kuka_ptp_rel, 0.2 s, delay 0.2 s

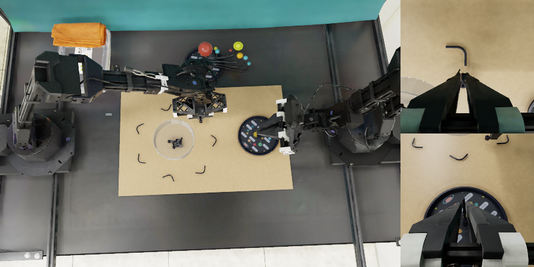R joints -2 0 79 -1 -49 1, 6 -178 53, 2 86 -51, 100 -3 -1, 1. L joints 8 32 -3 0 60 -85, 71 -4 27, 0 -1 -100, 6 -100 1, 3. Camera -303 -6 1066, 29 0 -96, -3 -100 -1

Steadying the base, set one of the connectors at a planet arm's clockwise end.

R: GRIP(0.0)
L: PTP_REL {A1 0.15, A2 0.83, A3 -0.41, A4 -0.51, A5 -0.33, A6 -0.02}
L: GRIP(0.0)
